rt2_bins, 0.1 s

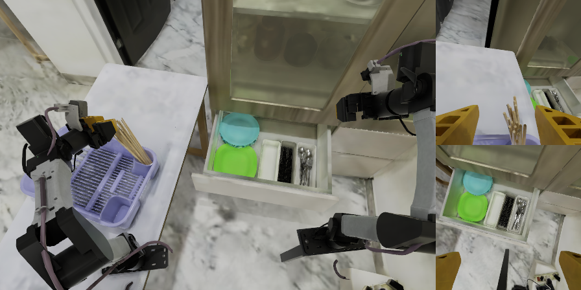R 277 -356 304, 49 1 -87, 0 -100 -1, 94. L 365 350 234, 76 -56 -33, -47 -83 31, 54. Camera -87 43 860, 47 -2 -88, -9 -100 -2

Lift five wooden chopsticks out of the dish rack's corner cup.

0 128 128 128 128 128 128 0 126 127 121 129 128 129 112
